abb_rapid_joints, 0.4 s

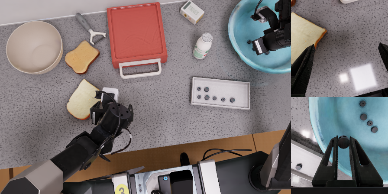R joints -8 118 -101 53 8 -23, 415 -365 140, 26 7 -96, 28 -96 0, 15. L joints -48 92 -47 5 24 -23, 280 126 144, 62 -16 -77, -25 -97 0, 94. Camera 109 54 987, 22 -3 -98, -15 -99 0
T_ROB_R: MoveAbsJ [-8.5,118.0,-101.4,52.8,8.0,-23.1], vmax, fine, tool0;
T_ROB_R: g_MoveTo 15.0;
T_ROB_L: MoveAbsJ [-47.9,92.2,-47.1,4.7,23.5,-23.3], vmax, fine, tool0;
T_ROB_L: g_MoveTo 94.2;

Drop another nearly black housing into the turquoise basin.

T_ROB_R: MoveAbsJ [-13.3,130.3,-112.0,52.8,9.4,-27.1], vmax, fine, tool0;
T_ROB_R: g_MoveTo 8.7;
T_ROB_L: g_MoveTo 95.0;
